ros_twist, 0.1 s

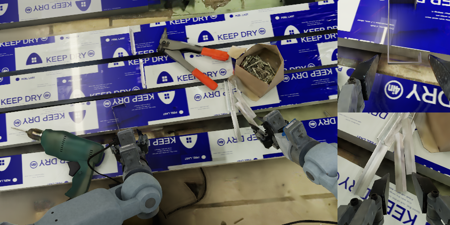R 406 -212 120, 44 43 -79, 70 -72 0, 31. L 328 161 93, 58 28 -76, 43 -90 0, 63. Camera 136 12 1331, 21 3 -98, 12 -99 0

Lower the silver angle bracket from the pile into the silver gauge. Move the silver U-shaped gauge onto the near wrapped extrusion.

right_twist: {linear: {x: -0.002, y: 0.001, z: -0.027}, angular: {x: 0.00, y: 0.00, z: 0.00}}
right_gripper: {position: 0.030}
left_twist: {linear: {x: 0.000, y: 0.000, z: 0.000}, angular: {x: 0.00, y: 0.00, z: 0.00}}
left_gripper: {position: 0.062}
